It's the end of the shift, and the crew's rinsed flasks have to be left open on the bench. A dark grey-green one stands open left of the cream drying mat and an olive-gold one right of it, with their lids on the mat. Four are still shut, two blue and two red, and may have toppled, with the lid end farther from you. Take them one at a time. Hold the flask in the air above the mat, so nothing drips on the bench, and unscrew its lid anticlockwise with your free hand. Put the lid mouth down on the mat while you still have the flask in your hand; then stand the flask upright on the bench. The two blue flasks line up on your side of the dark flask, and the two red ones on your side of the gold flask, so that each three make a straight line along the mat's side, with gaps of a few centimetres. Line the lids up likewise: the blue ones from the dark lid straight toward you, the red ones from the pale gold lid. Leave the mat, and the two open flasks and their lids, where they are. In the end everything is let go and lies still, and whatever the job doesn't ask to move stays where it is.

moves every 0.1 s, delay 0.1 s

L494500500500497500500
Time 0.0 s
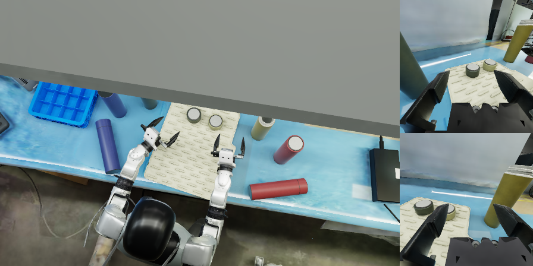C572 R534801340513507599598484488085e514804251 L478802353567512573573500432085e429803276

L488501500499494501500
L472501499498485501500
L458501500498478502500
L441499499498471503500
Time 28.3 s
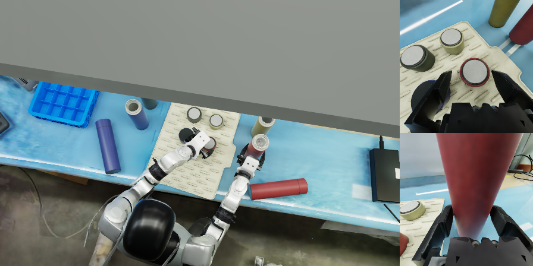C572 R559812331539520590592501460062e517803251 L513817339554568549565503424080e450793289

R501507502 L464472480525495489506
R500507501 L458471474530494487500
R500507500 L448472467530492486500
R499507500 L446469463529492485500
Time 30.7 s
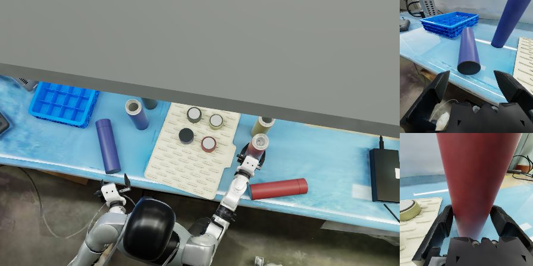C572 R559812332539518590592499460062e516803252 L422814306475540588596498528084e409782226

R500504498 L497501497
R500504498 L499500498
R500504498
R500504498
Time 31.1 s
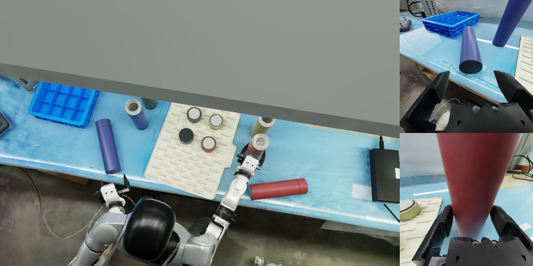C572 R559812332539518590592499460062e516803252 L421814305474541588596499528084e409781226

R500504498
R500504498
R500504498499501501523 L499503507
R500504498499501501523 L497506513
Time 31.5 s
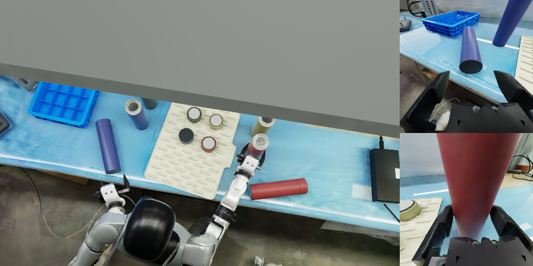C572 R559813332539519590592499460064e516803252 L421814305475541588596499528084e409783227

R500503499500501500520 L493513529
R499489504504499498500 L489519539
R499490504504499498500 L487520539
R499493503 L485519533
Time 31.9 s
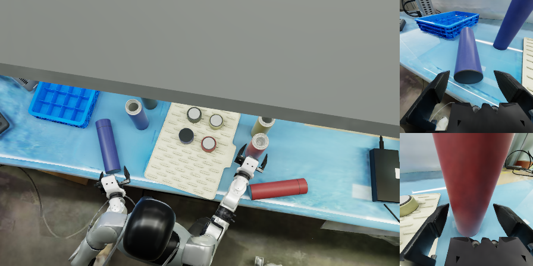C572 R560816331540521589591499459084e516803251 L420818318476540588596498527084e408789234

R500494502 L488514523498499502494
R500497501 L491510518499499501494
L494504510500499501460
L495502505500499501460
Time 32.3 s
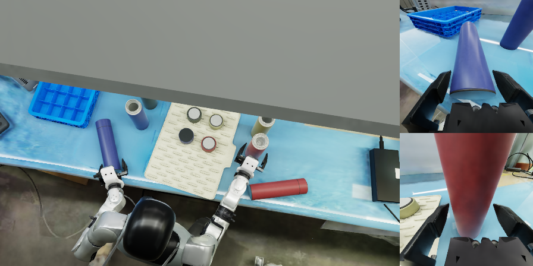C572 R560814331540519590592499460084e516803251 L417823323474542587596500528066e408793240

L498499503501500501460
L498499503501500501460
L498499503501500500460
L498499503500499500460
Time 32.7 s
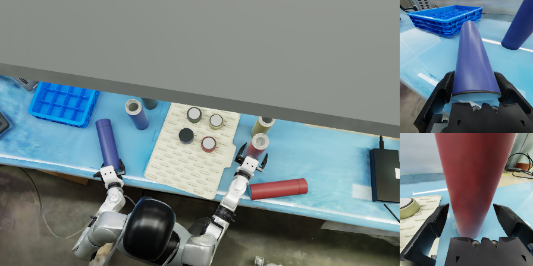C572 R559814331540519590592499460084e516803251 L417823324474541587596500528063e408793241

R497499494 L498493502
R494498488 L499486501
R489497479 L499474498507506501490
R485497474 L499465496513511501490
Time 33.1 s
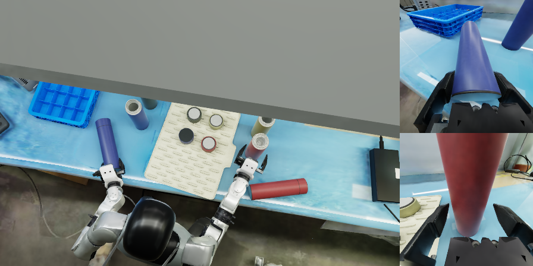C572 R558813328540519590591498460084e515805247 L416821323475543587596500527062e407791239

R479492472500497503500 L500457493523518502490
R475488472500493505500 L501450493530523502490
R466482477500484511500 L504452488533526503490
R459478481500476515500 L506454483532526504490
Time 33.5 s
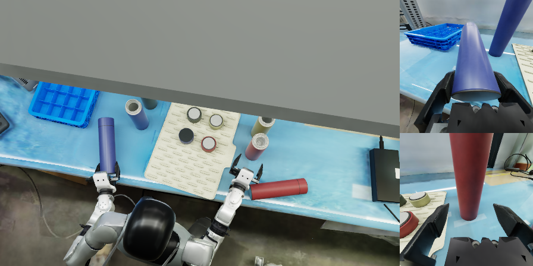C572 R550809318532521592594503467084e513806239 L416810318497521598600498503062e405785233

R458478486500470518500 L516456480531527505490
R460482487500468520500 L522458478530528506490
R463484490499468521500 L537464483526530507490
R466483493499467521500 L547468489524531508490
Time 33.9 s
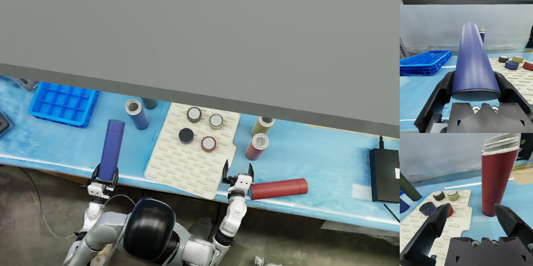C572 R537801315491522597597522504084e519804236 L423799311530491595595507471062e405785233

R466478496498467521500 L559474498521532510490
R467477498497467521500 L564480504519533510490
R465473500497467521500 L564486509517533511490
R464471500496467521500 L563489512516532511490
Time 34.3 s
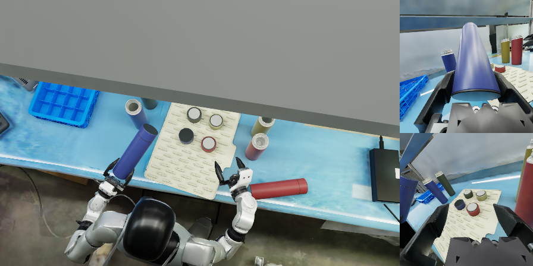C572 R525790315449515585582540542084e529799244 L445792312567477571574529439062e404789244

R462468501496467520500 L555492513514528510490
R461467501496466520500 L549494513512526509490
R465470501496469519500 L534497510508519506490
R469473501496472517500 L522497507506512504490
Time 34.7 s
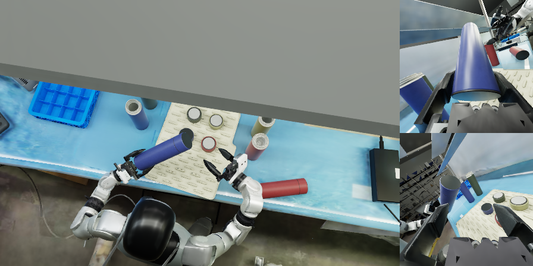C572 R511777317418502557549553569084e535791255 L463790317589479541546547425062e405794260

R478481500496480513500 L509496503503505500490
R486487500497487509500 L503494502502502498490
R495494500497494506500e505492502 L500493501502500498490
R499497500498497504500e505495499 L499491502502500497490
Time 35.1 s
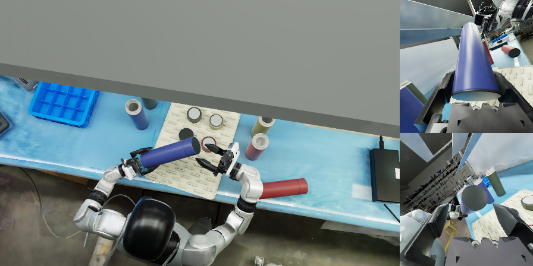C572 R504772317408495540529560575084e536786261 L465792317591482537541548422062e406795264

R502497500499500503500 L499490502503500497490
R501497501 L499490502503500497490
R502497501 L499492501502500497490
R502496500 L499495501
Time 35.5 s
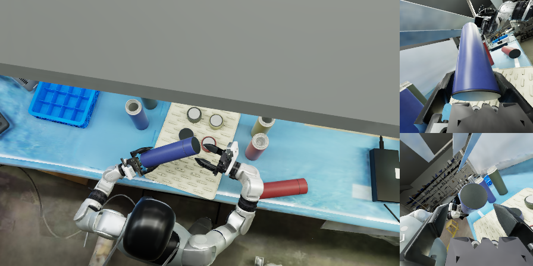C572 R504772317408495539529560574084e537785261 L465791317591479536542549423062e406795265

R503498500 L500496501
R502499500 L500498500
hold
hold
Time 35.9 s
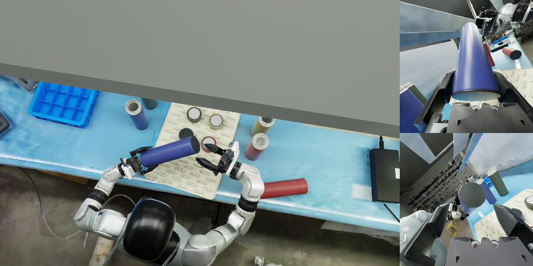C572 R505771317409494540528561574084e537785261 L465790317591478536542548423062e406795265

hold
hold
R494501504500499501500
R488503507499498502500
R479502512
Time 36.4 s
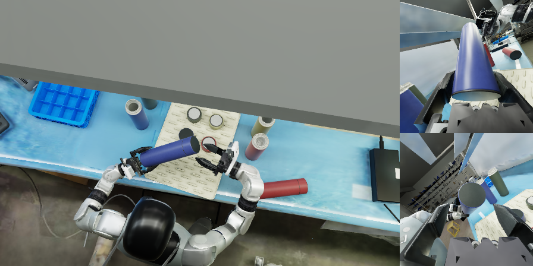C572 R503771318408491539525562574084e536785262 L465790317591478536542548423062e406795265

R474501515
R476500513500500498494
R482500509500500498494
R491500504500501498460
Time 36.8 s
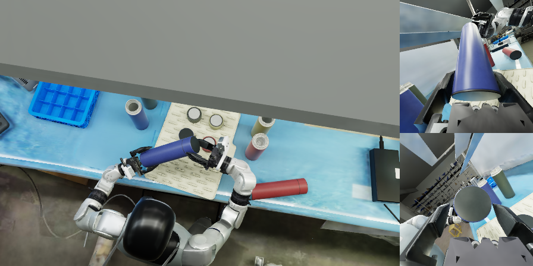C572 R495771322408491538525563574079e532787266 L465790317591478536542548423062e406795265

R495500502500500498460
R498499500501500498460e504497499
R499499500501500499460e504497498
R498499500501500499460
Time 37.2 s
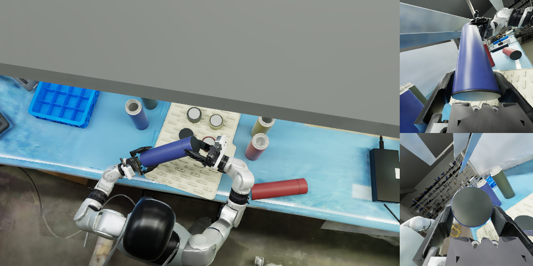C572 R494771322408492539526563574061e531787267 L465789317591478536542549424062e406795265

R498500501501500499460
hold
hold
hold
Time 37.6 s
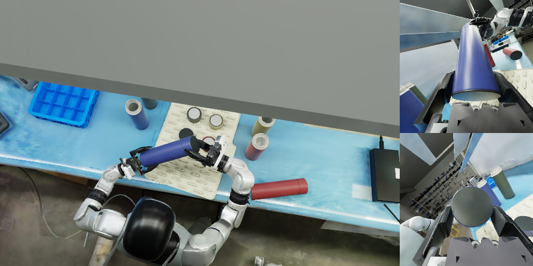C572 R494771323408492539526562574061e531786266 L465789317590478536543549424062e406795265

hold
L501501500500500500524
L501501500500500500524
L501501500500500501520
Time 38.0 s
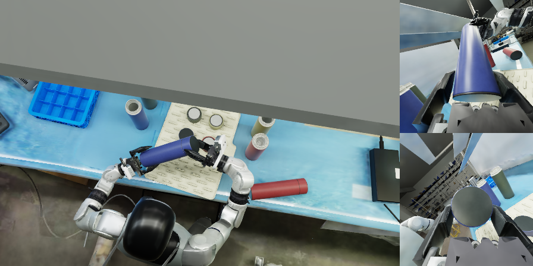C572 R494773323408494539527563573061e532786266 L465789318590477536543549424081e406795265

R502495499 L500502500
R502495499 L500503500
R502496500 L500503500
R501497500 L500503500
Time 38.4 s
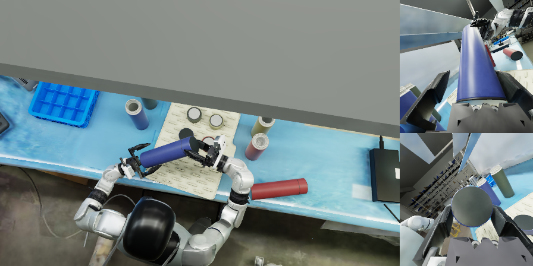C572 R494772323408493539526562574061e532786266 L465789318590477536543549424084e406795265

L500502500
hold
L493503497
L487503495
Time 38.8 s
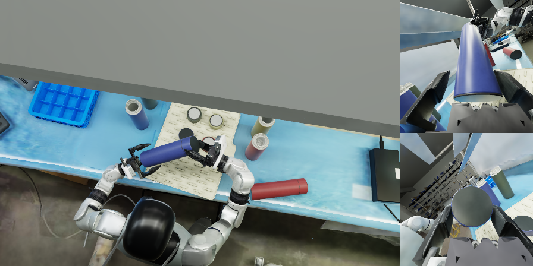C572 R494771323408493539526562574061e532786266 L465790317591479536542549424084e406794264

R499501500502501499490 L474505491
R499502500504503498490 L465506489
R498505500509509494490 L466508493500498500500
R497507500513513491490 L472509499499497502500
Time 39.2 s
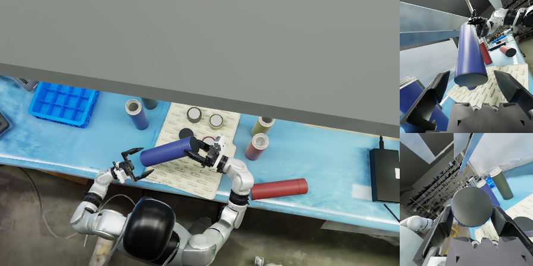C572 R494772322409493542530558575061e530789264 L455793314591480536541549423084e404793262

R496508500518519487490 L484513509498493509500
R495508500522522484490 L492516517499490515500
R495507500522524482490 L511514523502488520500
R495506501522526481490 L524509526506488522500
